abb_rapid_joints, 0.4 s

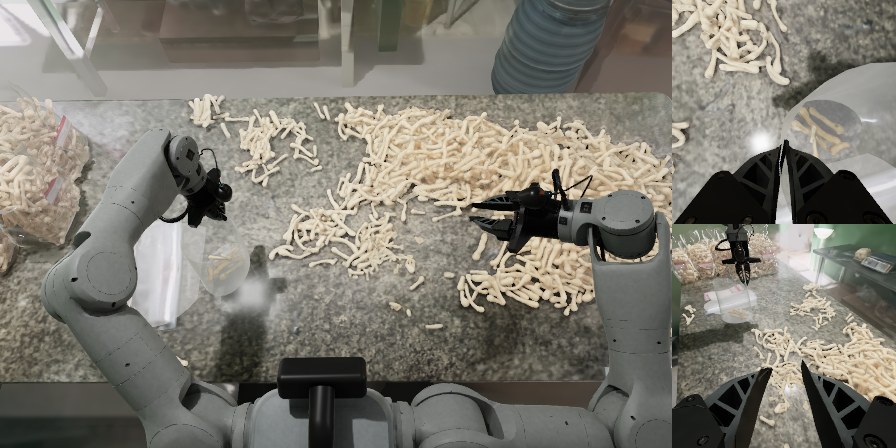R joints -124 -2 147 -95 55 34 78, 398 -294 371, 38 75 -54, 89 -45 0, 32. L joints -39 -58 65 -70 -58 -9 -71, 485 254 189, -5 -20 -98, -97 25 0, 4. Camera -23 -37 1195, 44 2 -90, 0 -100 -2
T_ROB_R: MoveAbsJ [-124.3,-1.8,147.4,-95.0,55.2,34.0,77.6], vmax, fine, tool0;
T_ROB_R: g_MoveTo 32.5;
T_ROB_L: MoveAbsJ [-39.3,-57.5,65.2,-70.3,-57.8,-8.6,-71.0], vmax, fine, tool0;
T_ROB_L: g_MoveTo 4.3;

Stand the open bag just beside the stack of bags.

T_ROB_R: g_MoveTo 33.3;
T_ROB_L: MoveAbsJ [-38.2,-57.5,65.4,-69.9,-57.5,-9.1,-70.1], vmax, fine, tool0;
T_ROB_L: g_MoveTo 2.0;
